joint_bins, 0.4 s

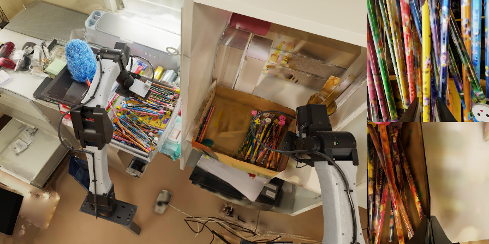R joints 17 85 105 -89 10 27, 291 -256 293, 39 -7 -92, -22 -98 -2, 3. L joints 9 121 122 -83 13 109, 436 342 168, 17 -20 -96, -97 16 -21, 15. Camera -97 -2 962, 50 13 -86, 28 -96 2

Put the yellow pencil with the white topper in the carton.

119 121 121 131 125 119 0 126 132 125 130 128 127 39
